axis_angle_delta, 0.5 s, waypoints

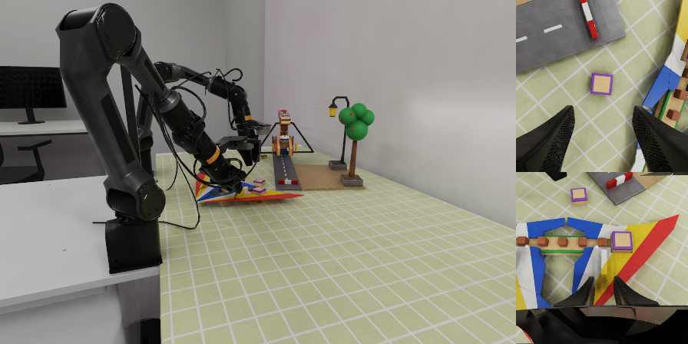R 242 -120 54, 55 34 -76, 56 -82 4, 24. L 355 43 82, 16 -19 -97, -66 -75 4, 57. Camera 32 -842 319, 35 89 -28, 93 -36 1

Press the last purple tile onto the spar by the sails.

right position: 0.9 -0.6 0.9; rotation: 0.47 -0.16 -0.87 4.5; gripper: 2.4
left position: 1.0 -1.0 -1.0; rotation: 0.11 -0.53 -0.84 6.0; gripper: 5.8
